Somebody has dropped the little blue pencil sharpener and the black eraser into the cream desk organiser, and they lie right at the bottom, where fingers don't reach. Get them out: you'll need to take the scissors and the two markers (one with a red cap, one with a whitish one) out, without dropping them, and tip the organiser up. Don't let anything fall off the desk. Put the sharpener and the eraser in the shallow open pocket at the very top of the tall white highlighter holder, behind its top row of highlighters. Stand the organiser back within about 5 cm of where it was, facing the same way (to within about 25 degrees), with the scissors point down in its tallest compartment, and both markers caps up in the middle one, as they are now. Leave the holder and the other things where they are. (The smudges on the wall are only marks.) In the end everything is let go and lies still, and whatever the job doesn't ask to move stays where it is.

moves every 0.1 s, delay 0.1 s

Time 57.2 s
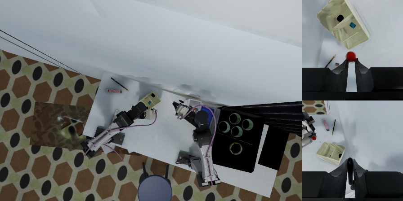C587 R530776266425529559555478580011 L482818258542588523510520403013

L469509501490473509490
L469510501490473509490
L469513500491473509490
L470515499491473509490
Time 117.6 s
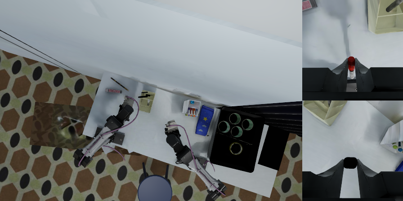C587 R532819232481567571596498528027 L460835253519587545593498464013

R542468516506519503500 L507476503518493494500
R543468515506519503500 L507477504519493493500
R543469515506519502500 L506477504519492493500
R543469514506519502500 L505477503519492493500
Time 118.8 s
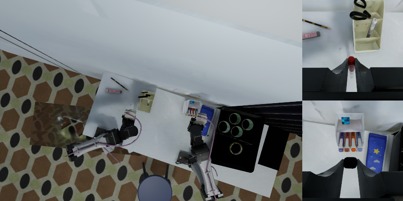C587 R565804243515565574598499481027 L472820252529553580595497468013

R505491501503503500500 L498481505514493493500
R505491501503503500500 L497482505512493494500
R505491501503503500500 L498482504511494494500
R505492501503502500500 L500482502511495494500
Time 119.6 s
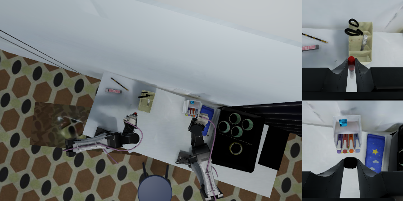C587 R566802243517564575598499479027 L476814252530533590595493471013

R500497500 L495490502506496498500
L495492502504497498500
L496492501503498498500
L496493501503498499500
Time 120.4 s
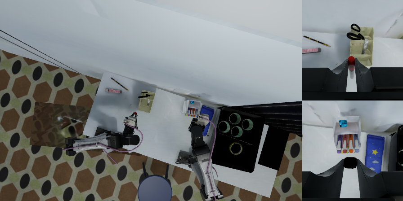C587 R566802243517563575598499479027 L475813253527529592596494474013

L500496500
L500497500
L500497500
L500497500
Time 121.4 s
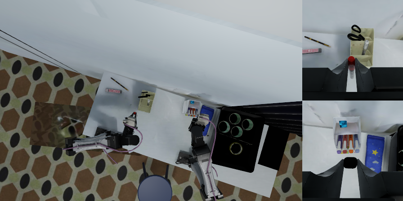C587 R567801243517563576598499479027 L474812253526528592596494474013

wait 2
R501502506 L508499513
R503503513 L516499525501500500500
R504506518499498499500 L521502533501502503500
R503509521498497499500 L522510533500504510500
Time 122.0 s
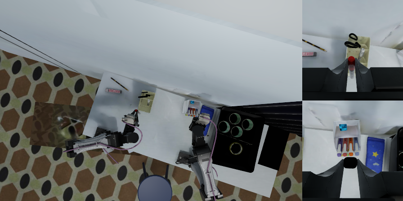C587 R567801246517562577598501478027 L477808258525524594596485478013

R503510521497496499500 L523512533499506511500
R502509520498496499500 L524509532499506509500
R503509523498496499500 L521506530500506505500
R504510526498496499500 L518509529500506504500
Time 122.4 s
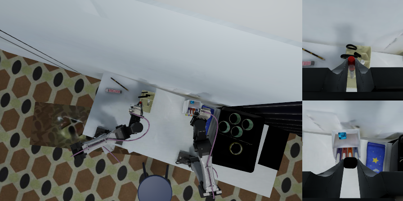C587 R569803254516562577598501480027 L485810272523525594597491479013

R504512527497496499500 L511521518499506505500
R503513525497496499500 L508529508499506505500
R501513520498496499500 L504540498499505504500
R501513515498497500500 L498557493497504506500
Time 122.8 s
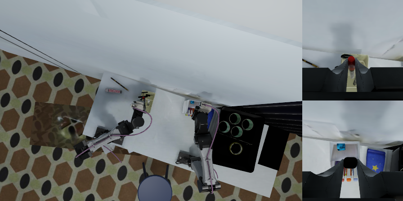C587 R571805261515562577598500481027 L488812277525523594597489476013

R500512509498498500500 L496554493497503508500
R500514507497498500500 L496553492497503507500
R499517507497498499500 L496552491498502505500
R499518505497499499500 L495546491497502506500
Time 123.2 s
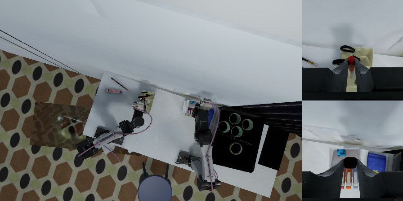C587 R572806265514561578598501483027 L488826276526523594596489476013

R500522504496499499500 L494544491497502507500
R500526503495499499500 L494537493499501504500
R500528500494499499500 L493532493498501505500
R500528497493499499500 L491526493498500506500
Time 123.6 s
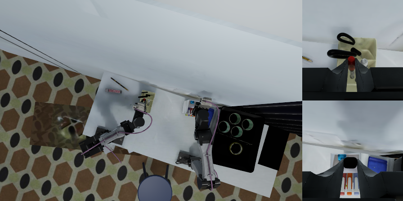C587 R572806268513559580599501483027 L488834275527524593596491475013

R500524496493499499500 L493516495498500504500
R500522497494499500500 L493515495499500504500
R500521497494499500500 L493515495499500504500
R500521496494499499500 L493515495498501504500
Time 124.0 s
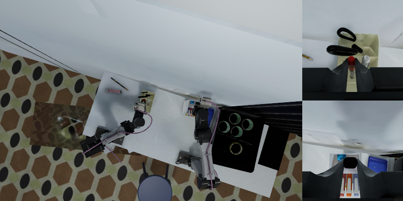C587 R572808268513560579599501483027 L487836274526525593596492475013

R499518497495500499514 L495512497499501504514
R499511498497500500510 L498507498499500502512
R499505499498500500506 L498505499499501502507
R499502499 L499502499
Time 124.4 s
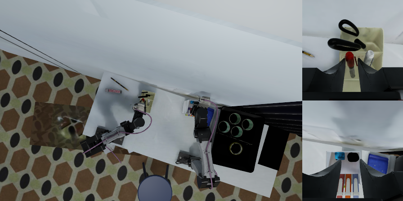C587 R572812267513563577599499483038 L486838274526527593597494475025

hold
hold
R499489489 L497493487
R498478479 L494488475
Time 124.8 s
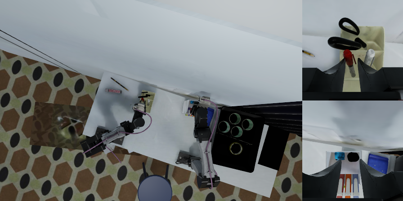C587 R572813266513564576599499483037 L486840272526529592596497474025

R498470478 L494481474502499497500
R499467473505500501500 L492477479500498496500
R499465470508500501500 L489479482497498498500
R500467468508501501500 L494474486497499496500
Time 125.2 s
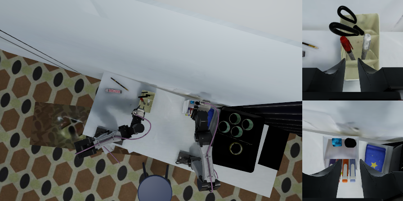C587 R573810258513568573599498484037 L482838263527533590595502470025

R500477466505501501500 L502465492496500493515
R501488468 L505465496495501494515
R502493471 L506468497494503494509
R502491476503501500500 L508472497494504494500
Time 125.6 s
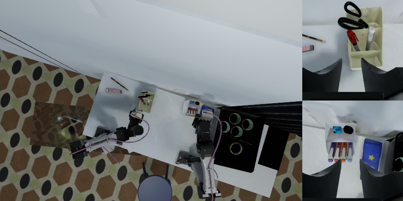C587 R573804247513565575599499484037 L479833259527539588595505469039

R502492480503501500500 L508476498495504495500
R501494487 L508477499494504496511
R500495493 L506477500494503496511
R500497496 L506476500494503496506
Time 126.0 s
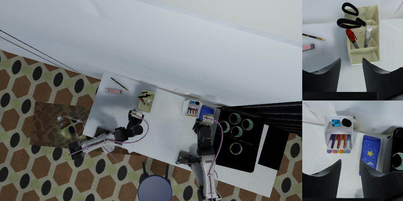C587 R573803242512564576599499484037 L478830258529546584593505465047

R500497496 L506475500495504496500
R501497496 L506476499495504496500
R501497496 L505476499495504497500
R501496497 L506478500496504496500
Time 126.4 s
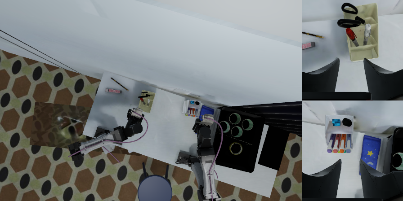C587 R573803242512564576599499485037 L478827257530554579592504461050

R501497498 L507481502498503496500
R501498499 L506484502499502496500
L505485502500501496500
L504485502501500496500
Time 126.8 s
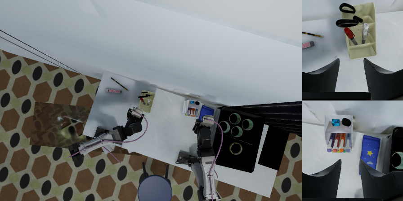C587 R573802241513563576599499484037 L478826256532556576591503459050

L504485503501500496500
L503488503501500497500
L502493502
L501497500
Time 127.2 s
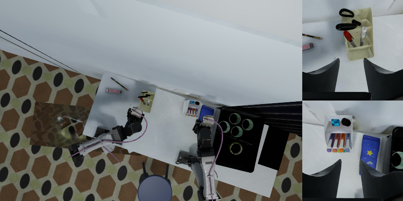C587 R573802241513563576599499483037 L479823257534554577591501459050

hold
hold
hold
hold
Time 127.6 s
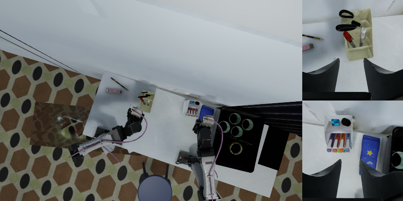C587 R573802241513563576599499483037 L479822257534554577591500459050

hold
hold
hold
hold
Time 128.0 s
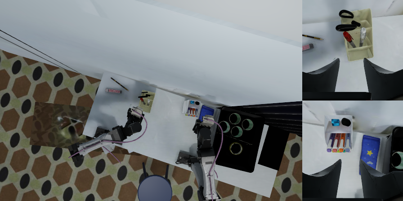C587 R573802241513563576599499483037 L479822257534554577591500459050

hold
hold
hold
hold
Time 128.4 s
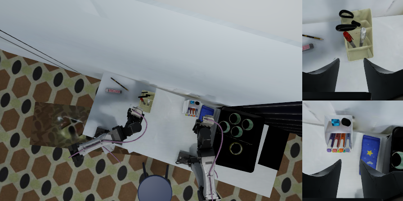C587 R573802241513563576599499483037 L479822257534554577591500459050

done
